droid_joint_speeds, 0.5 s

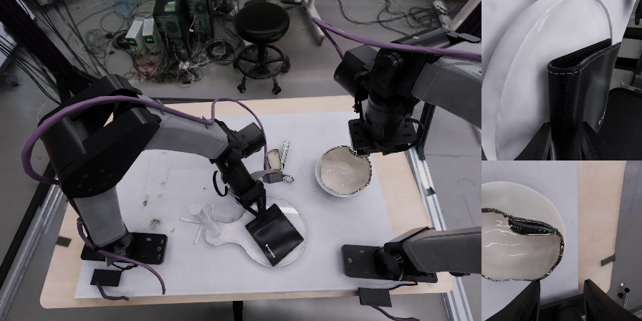R joints 27 86 72 -85 17 28, 215 -255 165, -1 -33 -94, 2 -94 33, 32. L joints -50 114 57 -34 54 -1, 97 -16 32, -62 -52 -59, -43 -40 81, 19. Camera -35 7 616, 43 5 -90, 6 -100 -3

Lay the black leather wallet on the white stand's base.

[0.00, 0.00, 0.00, 0.00, 0.00, 0.00, 0.64, -0.01, -0.03, 0.00, -0.01, 0.01, -0.02, 0.64]
